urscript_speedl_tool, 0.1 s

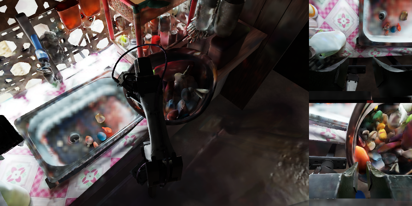R -21 703 468, -20 88 44, 52 -29 81, 18. L -447 630 232, -31 90 32, 72 0 70, 59. Camera 941, 1 84 55, 100 -2 0

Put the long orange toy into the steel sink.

speedl(in_tool([0.250, -0.056, 0.133, 0.30, 0.02, 0.37]), a=5) # right
rq_move(222) # right
speedl(in_tool([0.000, 0.000, 0.000, 0.00, 0.00, 0.00]), a=5) # left
rq_move(85) # left
